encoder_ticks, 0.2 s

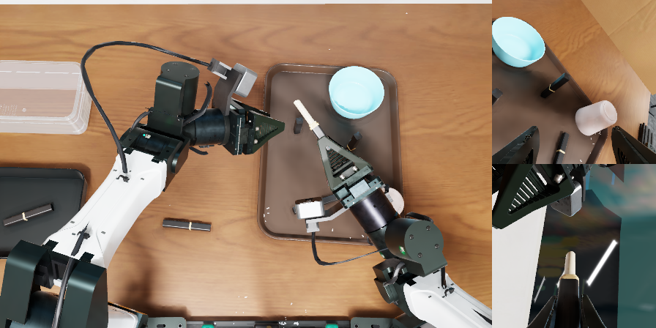R joints 27 65 9 73 -11 -106, 282 -80 286, 76 58 29, -42 11 90, 14. L joints -19 90 58 -4 52 -14, 344 -1 224, 24 -90 -37, -65 -43 63, 47. Camera 26 42 908, 34 0 -94, 0 -100 0
2356,2785,2156,2880,1928,837,14,1828,3070,2703,2007,2642,1885,47

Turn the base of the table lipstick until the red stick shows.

2358,2785,2157,2881,1930,819,0,1803,2976,2698,1964,2579,1665,57
